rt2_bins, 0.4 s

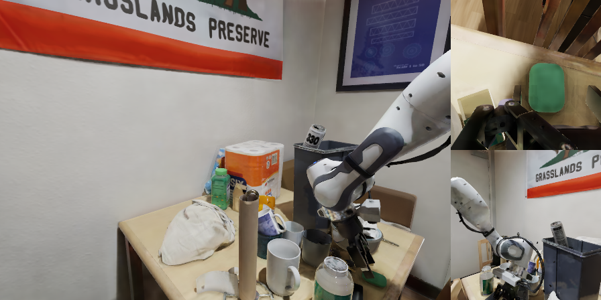R 433 -78 37, -53 -11 -84, -26 96 5, 73. Camera 278 613 511, 76 -62 -21, -63 -77 1

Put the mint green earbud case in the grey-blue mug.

0 128 128 119 128 127 130 44
